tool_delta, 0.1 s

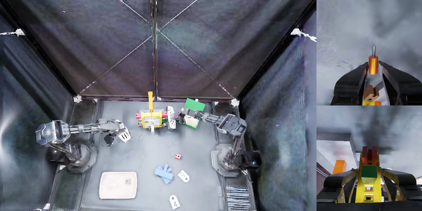R 15 1164 468, -64 77 -4, 9 2 -100, 42. L -207 1169 389, 7 99 11, -60 -4 80, 14. Camera 1236, 0 89 45, 100 0 0

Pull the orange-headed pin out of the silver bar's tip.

R500500500500500500458 L528485511505535494486
